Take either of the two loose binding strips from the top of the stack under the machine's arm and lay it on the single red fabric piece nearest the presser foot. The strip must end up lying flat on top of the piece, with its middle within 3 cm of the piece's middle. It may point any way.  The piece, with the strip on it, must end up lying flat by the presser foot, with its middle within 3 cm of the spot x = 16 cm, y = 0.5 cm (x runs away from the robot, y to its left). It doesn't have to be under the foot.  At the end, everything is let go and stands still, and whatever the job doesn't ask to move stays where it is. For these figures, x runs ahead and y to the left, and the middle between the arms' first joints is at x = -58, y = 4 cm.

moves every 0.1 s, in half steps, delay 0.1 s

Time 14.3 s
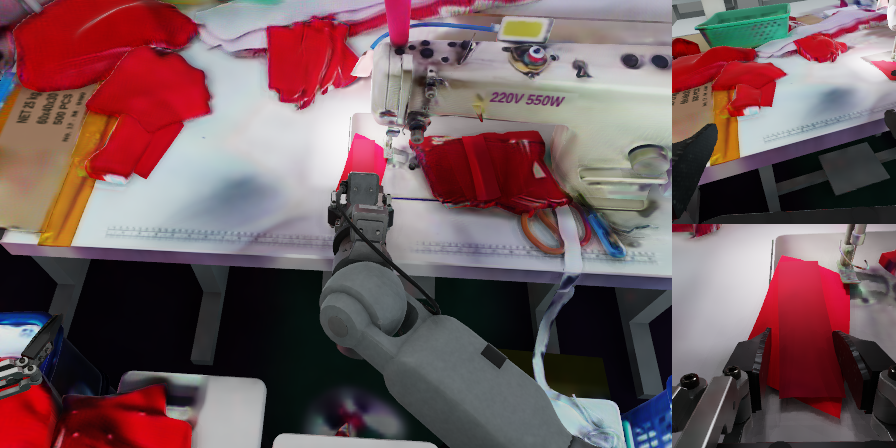C559 R510691382505550587600501493042e574658254 L414648315529526592595502470101e398660160

R498494500
R499484504
R498468500500498500529
R499450496500500500529
R502438468502502500540
R501434441504502501535
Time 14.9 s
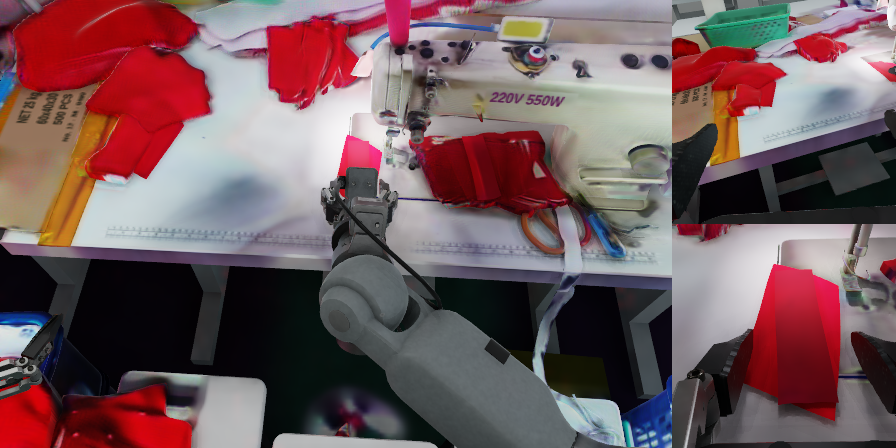C559 R510685379505551586600501494074e576658254 L414648315529526592595502470101e398660160

R495452432502500502525
R494466436502500500512
R499478464
R500488486e510494499
R508494499e509492505
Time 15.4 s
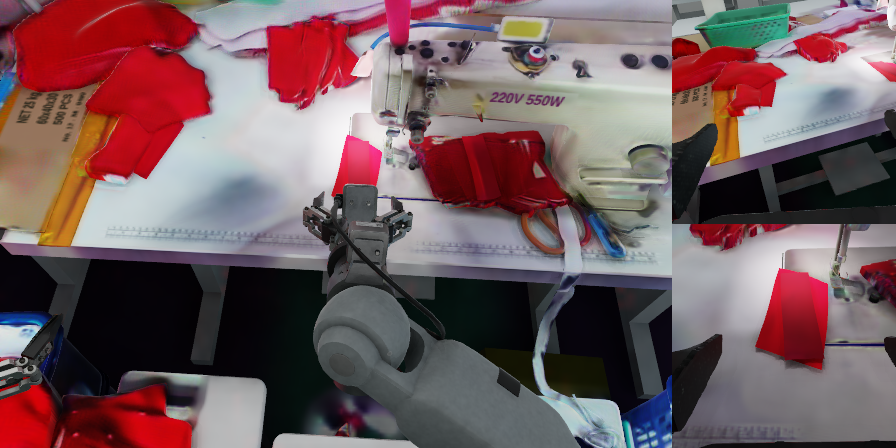C559 R508679367504551586600501495099e579659250 L414648315529526592595502470101e398660160

R506490501
R506490501
R506490501
R504492501
R504494501
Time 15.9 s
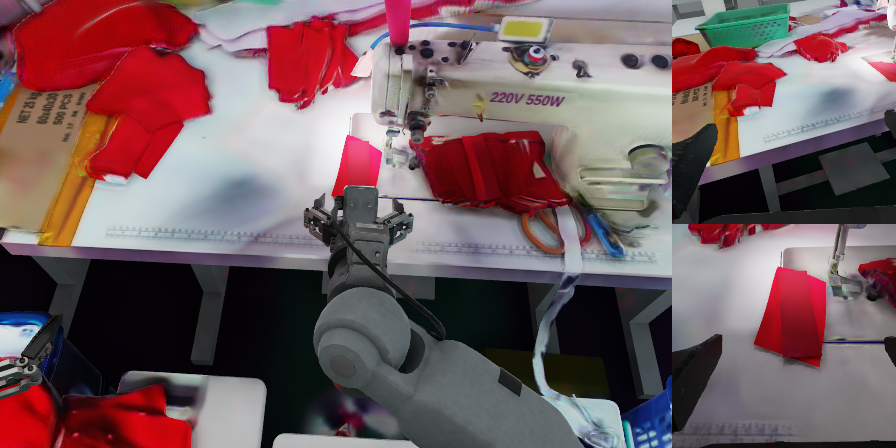C559 R509678367505551586600501494099e580658251 L414648315529526592595502470101e398660160

R502496502
hold
hold
hold
hold
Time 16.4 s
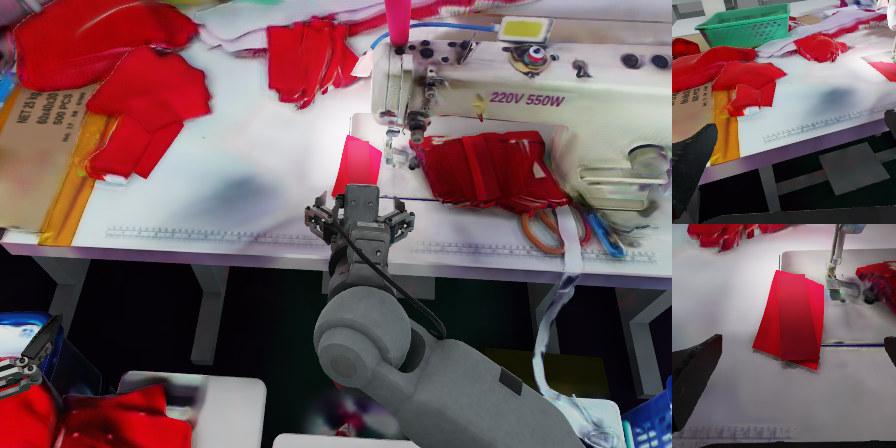C559 R509678367505550586600501494099e580658251 L414648315529526592595502470101e398660160

hold
hold
hold
hold
hold
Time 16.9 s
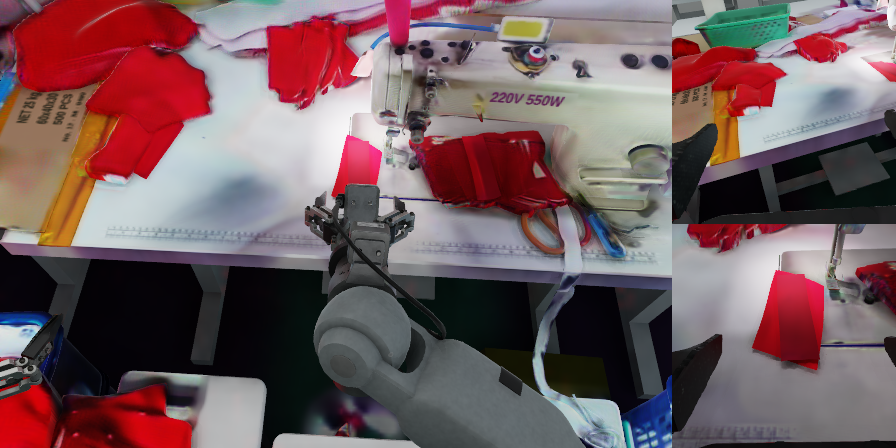C559 R509678367505550586600501494099e580658251 L414648315529526592595502470101e398660160

hold
hold
hold
hold
hold
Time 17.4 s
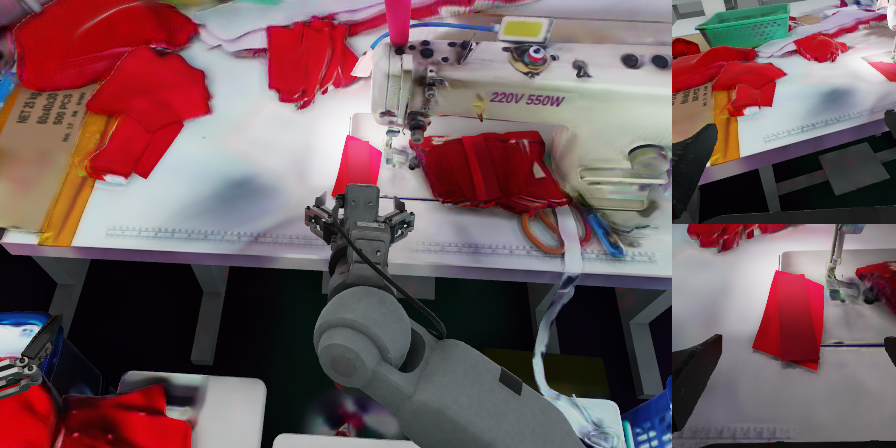C559 R509678367505550586600501494099e580658251 L414648315529526592595502470101e398660160

done
